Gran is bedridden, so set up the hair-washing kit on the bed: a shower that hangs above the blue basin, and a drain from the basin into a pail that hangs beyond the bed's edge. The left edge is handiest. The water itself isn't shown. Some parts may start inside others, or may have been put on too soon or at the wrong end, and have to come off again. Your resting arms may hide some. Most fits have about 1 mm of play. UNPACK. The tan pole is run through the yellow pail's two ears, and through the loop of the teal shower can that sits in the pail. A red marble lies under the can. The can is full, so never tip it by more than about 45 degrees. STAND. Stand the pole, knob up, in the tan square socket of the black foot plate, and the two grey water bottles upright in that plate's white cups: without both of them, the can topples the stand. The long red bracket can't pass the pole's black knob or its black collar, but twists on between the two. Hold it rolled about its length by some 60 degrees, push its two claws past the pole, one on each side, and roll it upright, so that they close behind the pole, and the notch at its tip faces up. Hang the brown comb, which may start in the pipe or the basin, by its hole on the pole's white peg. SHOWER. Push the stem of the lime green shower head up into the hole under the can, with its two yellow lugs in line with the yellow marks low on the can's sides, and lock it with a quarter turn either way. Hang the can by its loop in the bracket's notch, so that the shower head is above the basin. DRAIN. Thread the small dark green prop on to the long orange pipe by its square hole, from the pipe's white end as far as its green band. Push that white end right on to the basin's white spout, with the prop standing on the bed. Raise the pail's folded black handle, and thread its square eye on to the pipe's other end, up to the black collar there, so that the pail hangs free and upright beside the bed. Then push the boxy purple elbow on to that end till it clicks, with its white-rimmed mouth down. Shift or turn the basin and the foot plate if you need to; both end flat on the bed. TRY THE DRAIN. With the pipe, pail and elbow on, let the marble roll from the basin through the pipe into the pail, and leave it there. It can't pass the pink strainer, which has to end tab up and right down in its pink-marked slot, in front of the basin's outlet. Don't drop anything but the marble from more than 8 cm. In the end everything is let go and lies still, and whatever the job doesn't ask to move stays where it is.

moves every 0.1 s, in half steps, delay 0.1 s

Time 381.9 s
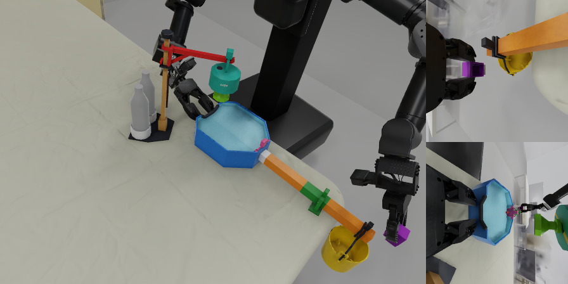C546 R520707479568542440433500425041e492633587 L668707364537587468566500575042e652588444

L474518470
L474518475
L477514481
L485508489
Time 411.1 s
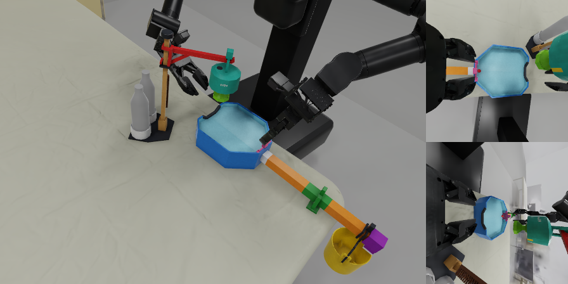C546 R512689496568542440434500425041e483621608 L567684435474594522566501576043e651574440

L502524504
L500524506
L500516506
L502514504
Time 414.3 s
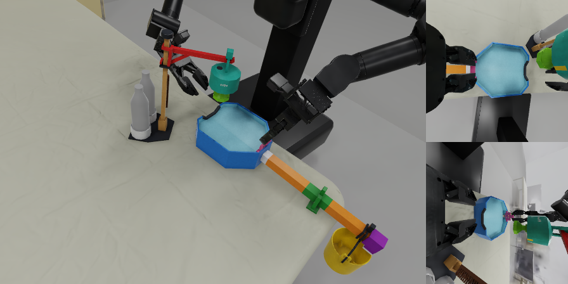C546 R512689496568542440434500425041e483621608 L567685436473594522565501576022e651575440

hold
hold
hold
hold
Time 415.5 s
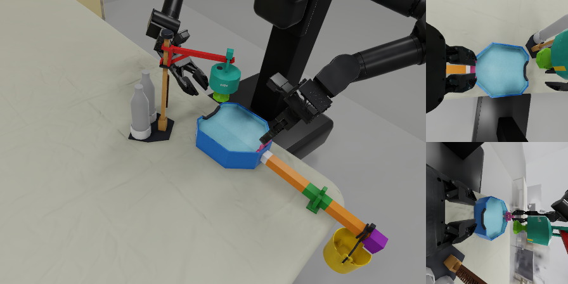C546 R512689496568542440434500425041e483621608 L567685436473594522565501576022e651575440

hold
hold
hold
hold
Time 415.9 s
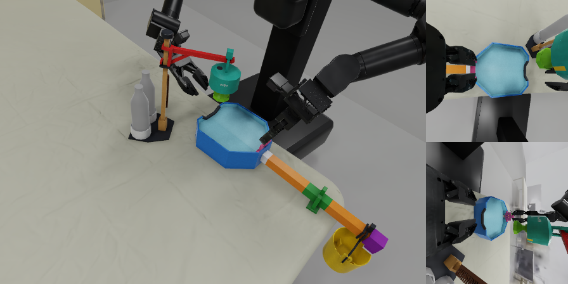C546 R512689496568542440434500425041e483621608 L567685436473594522565501576022e651575440

hold
hold
hold
hold
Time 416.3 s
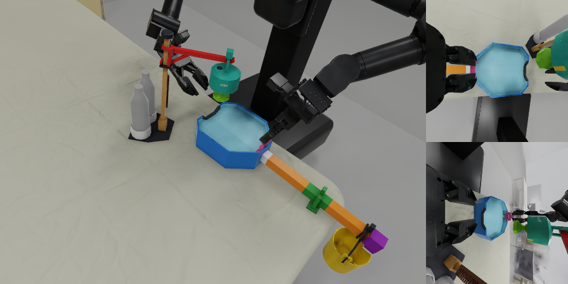C546 R512689496568542440434500425041e483621608 L567685436473594522565501576022e651575440

hold
hold
hold
hold
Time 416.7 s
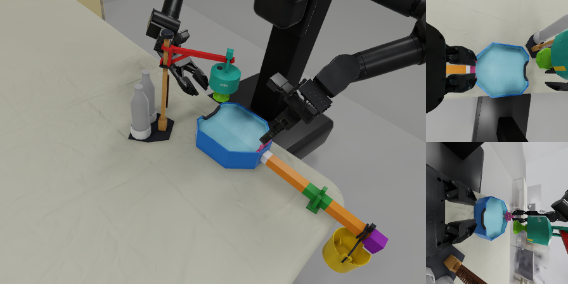C546 R512689496568542440434500425041e483621608 L567685436473594522565501576022e651575440

hold
hold
hold
hold
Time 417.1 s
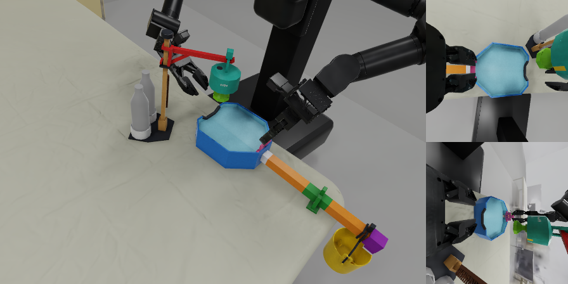C546 R512689496568542440434500425041e483621608 L567685436473594522565501576022e651575440

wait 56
L500506500
L500512500
L500514500
L501516501
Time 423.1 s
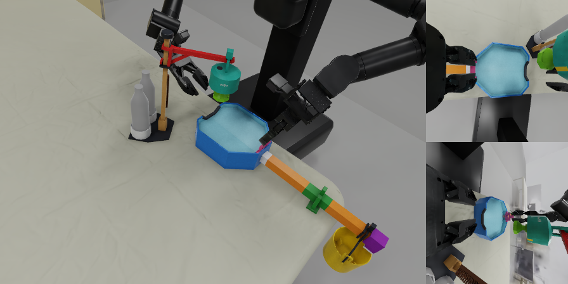C546 R512689496568542440434500425041e483621608 L567686436473594522566501575022e651576440

L500518503
L500516503
L502516504
L502518504
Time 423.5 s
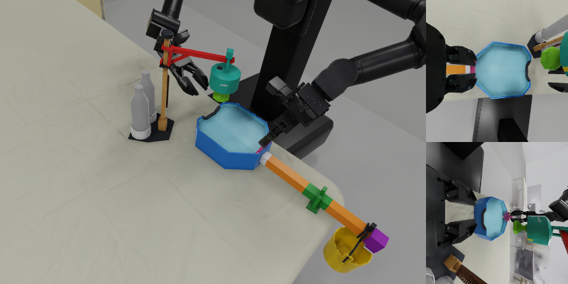C546 R512689496568542440434500425041e483621608 L567688436473594522566501575022e651578440

L502516504
L502516504
L500518503
L502516504
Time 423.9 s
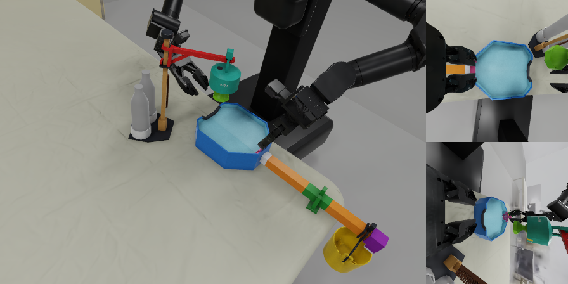C546 R512689496568542440434500425041e483621608 L567691436473594522566501575022e650580441

L502510504
L500500500
hold
hold
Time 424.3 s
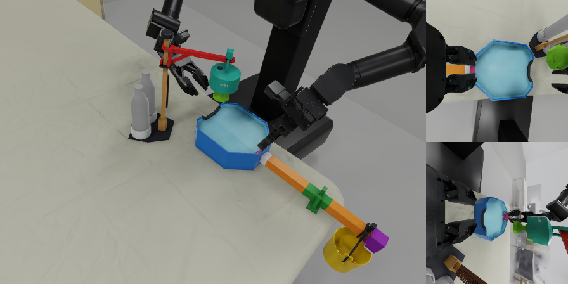C546 R512689496568542440434500425041e483621608 L567692436473594522566501575022e650581441

hold
hold
hold
hold
hold
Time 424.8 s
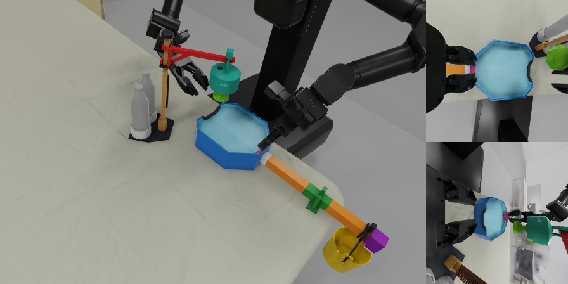C546 R512689496568542440434500425041e483621608 L567692436473594522566501576022e650581441

hold
hold
hold
hold
hold
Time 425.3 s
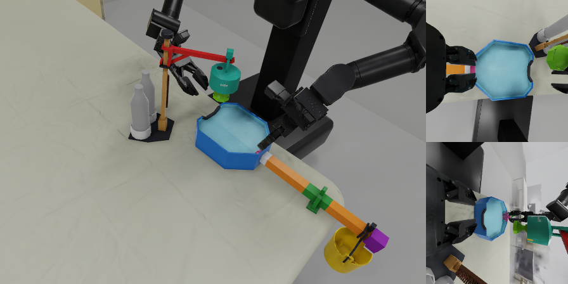C546 R512689496568542440434500425041e483621608 L567692436473594522566501576022e650581441

hold
hold
hold
hold
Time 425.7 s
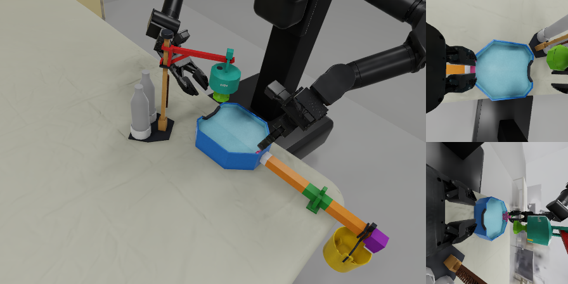C546 R512689496568542440434500425041e483621608 L567692436473594522566501576022e650581441

hold
hold
hold
hold
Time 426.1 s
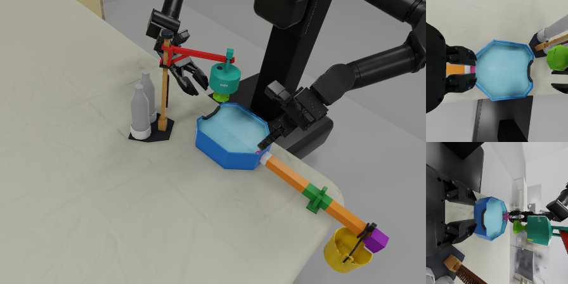C546 R512689496568542440434500425041e483621608 L567692436473594522566501576022e650581441

hold
hold
hold
hold
hold
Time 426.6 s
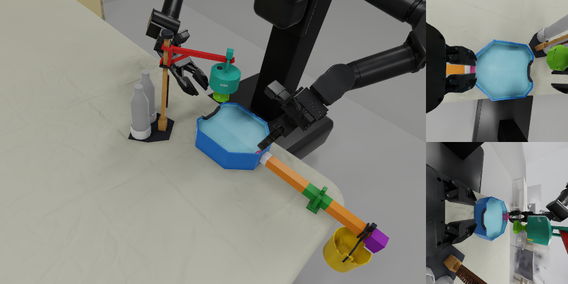C546 R512689496568542440434500425041e483621608 L567692436473594522566501576022e650581441

hold
hold
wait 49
L500500500499500501523
L500500500500500500523
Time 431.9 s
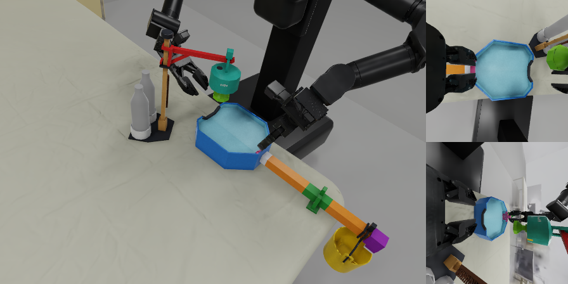C546 R512689496568542440434500425041e483621608 L567692436473594522565501576022e650581441

L501500501500500500520
L499498499500500500510
hold
hold
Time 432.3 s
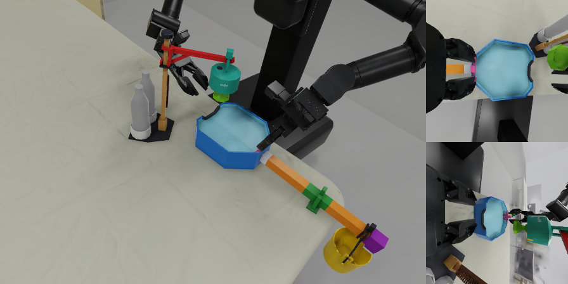C546 R512689496568542440434500425041e483621608 L567692436473594522565501576043e650581441

hold
hold
L501468499
L504438496
L510436471496498499500
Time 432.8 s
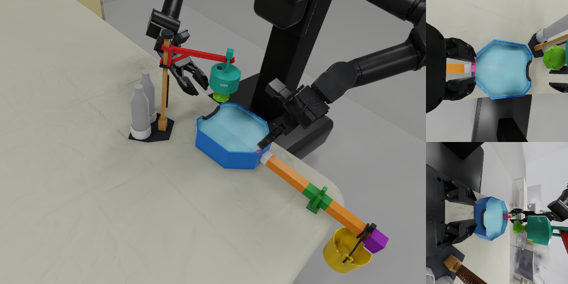C546 R512689496568542440434500425041e483621608 L567688436473594523565500576044e651578440

L518452454496494496500
L524470443496490493500
L525482430494486492500
L527488427494486492500
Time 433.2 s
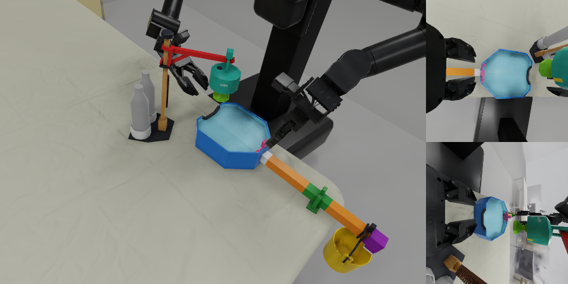C546 R512689496568542440434500425041e483621608 L571679427475595519561500579044e652570440

L517492456497492494500
L517492456498492496500
L522492441497488494500
L526490428494486492500
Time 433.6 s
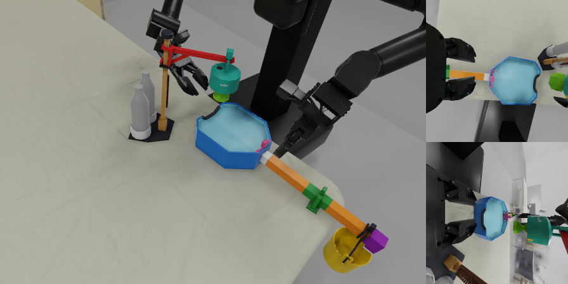C546 R512689496568542440434500425041e483621608 L575678416479596515555499583044e651569440

L514492459497492494500
L513492457497492497500
L521492443497488494500
L526488428496486493500
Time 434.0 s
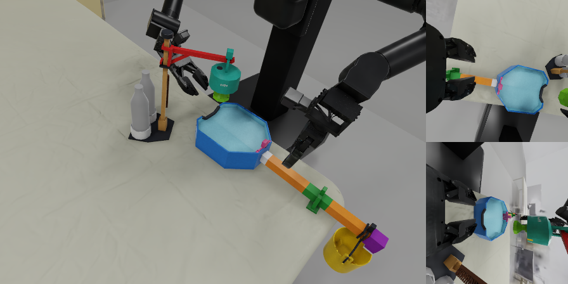C546 R512689496568542440434500425041e483621608 L580676405482598511549499587044e651570440

L511492459497492497500
L513492457496492496500
L521492446496488493500
L522490436496486493500
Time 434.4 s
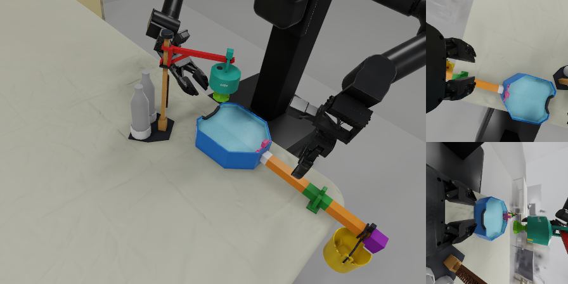C546 R512689496568542440434500425041e483621608 L584674395486599508543499590044e650573440

L513492457498492496500
L510494466499494499500
L512494467497494497500
L512496467497494497500
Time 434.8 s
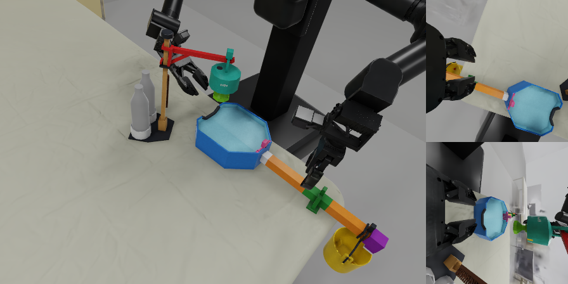C546 R512689496568542440434500425041e483621608 L587673386489599505537499593044e649577439

L506496476499494499500
L505496480
L505498483499496499500
L505498486
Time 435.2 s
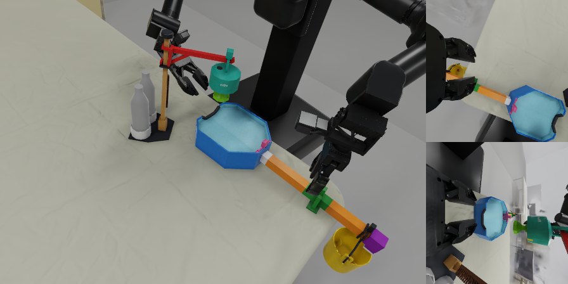C546 R512689496568542440434500425041e483621608 L589672381490599503534500594044e648580439

L504498487500498497500
L505498486
L504500487499496499500
L504500493
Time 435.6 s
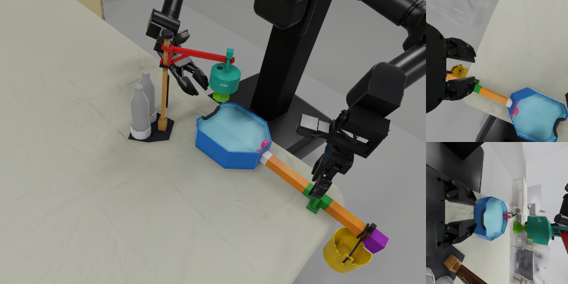C546 R512689496568542440434500425041e483621608 L590671378491600503532500595044e647581438

hold
hold
hold
hold
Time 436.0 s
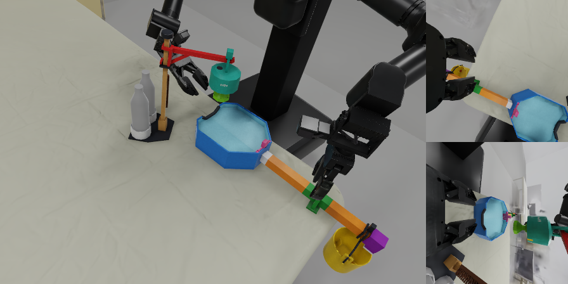C546 R512689496568542440434500425041e483621608 L590671377492600502531501595044e646582438

hold
hold
hold
hold
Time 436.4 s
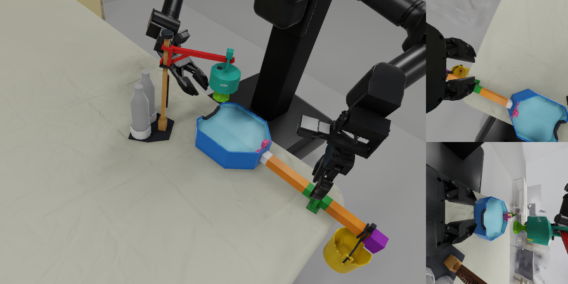C546 R512689496568542440434500425041e483621608 L590671377492600502531500595044e646582438

hold
hold
hold
hold
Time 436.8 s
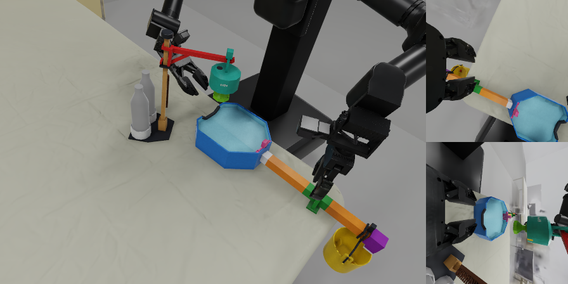C546 R512689496568542440434500425041e483621608 L590671377492600502531500595044e646582438

hold
hold
hold
hold
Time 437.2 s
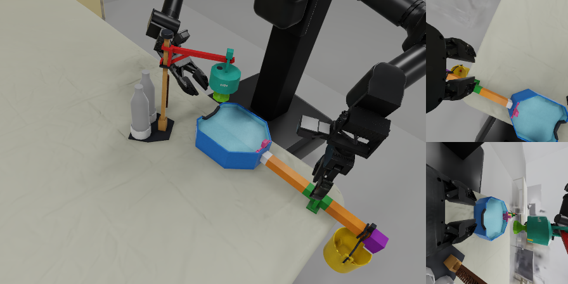C546 R512689496568542440434500425041e483621608 L590671377492600502531500595044e646582438

done
